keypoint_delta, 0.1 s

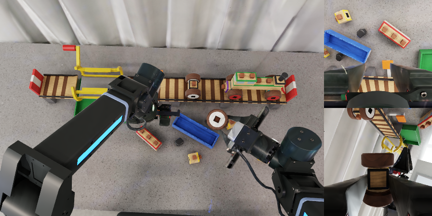R 147 594 169, -70 34 63, -52 36 -77, 31. L -28 689 205, 21 98 6, -97 20 13, 46. Camera 845, -1 94 33, 100 1 0

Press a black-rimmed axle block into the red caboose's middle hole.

R500500500484512476517489524 L500508503471498482483509507
